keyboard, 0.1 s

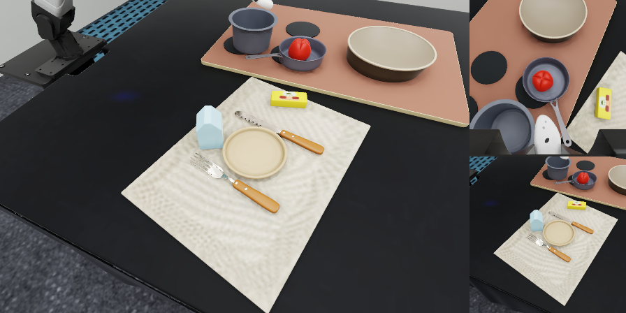R 36 196 568, 60 80 2, 5 -1 -100, 29. Camera 374, -2 81 58, 100 2 0

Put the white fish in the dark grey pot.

> d2 r2 w14 x29
